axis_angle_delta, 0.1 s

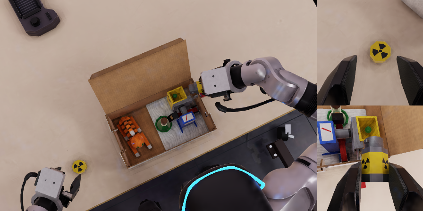R 287 -127 110, 27 55 -79, 96 -18 21, 30. L 230 258 60, 51 -48 -71, -68 -73 1, 49. Camera 123 67 918, 20 -9 -98, -41 -91 0

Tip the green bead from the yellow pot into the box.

right position: -0.2 -3.5 1.2; rotation: 0.62 0.02 -0.78 8.7; gripper: 0.0
left gripper: 5.0
